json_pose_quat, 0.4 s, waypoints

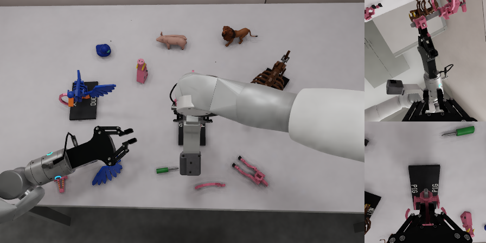R 484 -32 110, 21 -1 -98, 4 100 0, 6. L 421 106 185, 32 -94 11, 89 34 29, 15. Camera 156 -5 848, 41 0 -91, -3 -100 -1
{"right": {"position": [0.484, -0.032, 0.110], "rotation": [0.103, 0.018, 0.994, -0.003], "gripper": 0.006}, "left": {"position": [0.421, 0.106, 0.185], "rotation": [0.664, 0.463, 0.478, -0.340], "gripper": 0.015}}

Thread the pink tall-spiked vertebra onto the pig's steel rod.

{"right": {"position": [0.512, -0.033, 0.109], "rotation": [0.103, 0.019, 0.994, -0.003], "gripper": 0.000}, "left": {"rotation": [0.664, 0.463, 0.479, -0.339], "gripper": 0.014}}
